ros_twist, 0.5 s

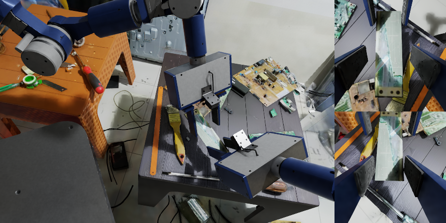R 519 -36 83, -6 63 -78, 99 10 0, 44. L 513 32 90, 5 -50 -87, -100 -9 -1, 65. Camera 272 -160 567, 29 47 -84, 90 -42 8

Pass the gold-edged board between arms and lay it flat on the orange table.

right_twist: {linear: {x: -0.051, y: 0.023, z: 0.018}, angular: {x: 0.00, y: -0.01, z: 0.01}}
right_gripper: {position: 0.000}
left_twist: {linear: {x: 0.000, y: 0.211, z: 0.081}, angular: {x: -0.22, y: -0.14, z: 0.52}}
left_gripper: {position: 0.071}
